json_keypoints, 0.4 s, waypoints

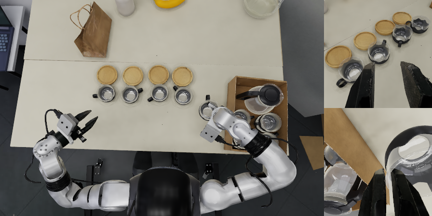R 257 -190 157, 21 -16 -96, 52 85 -2, 4. L 232 251 213, 69 -58 -43, -64 -77 1, 26. Camera 142 1 896, 18 2 -98, 3 -100 -1
{"right": {"points": [231.5, -171.3, 273.1, 250.7, -200.2, 157.7, 263.2, -179.8, 157.1]}, "left": {"points": [149.7, 320.6, 265.1, 217.5, 233.2, 213.2, 247.1, 268.7, 212.6]}}

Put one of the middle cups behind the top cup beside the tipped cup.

{"right": {"points": [227.4, -14.7, 251.9, 255.1, -32.1, 136.0, 260.2, -12.8, 136.0]}, "left": {"points": [149.7, 320.7, 265.0, 217.2, 232.8, 213.2, 247.4, 269.1, 212.6]}}
